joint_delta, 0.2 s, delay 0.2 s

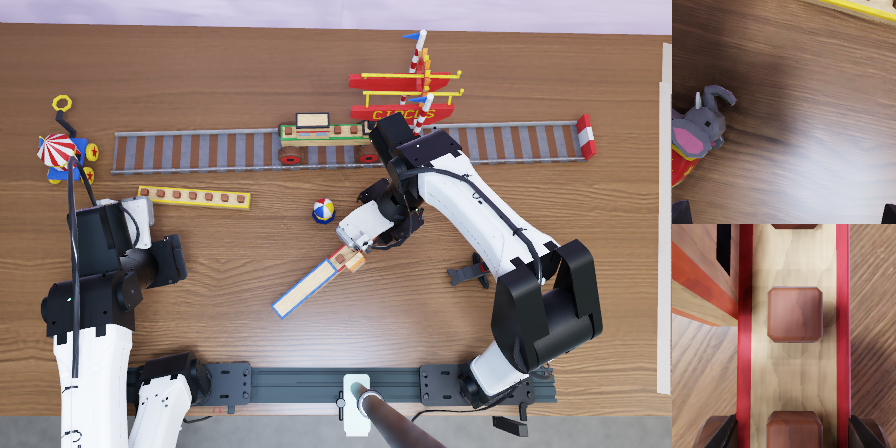R joints 25 104 76 -66 -21 -106, 258 -61 114, -20 31 -93, 76 64 4, 31. L joints 10 52 46 -59 0 0, 204 291 170, 42 7 -90, 19 -98 2, 68. Camera 40 21 912, 28 -2 -96, 0 -100 2

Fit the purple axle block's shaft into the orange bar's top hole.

R516507474509551466469 L500500500500500500501
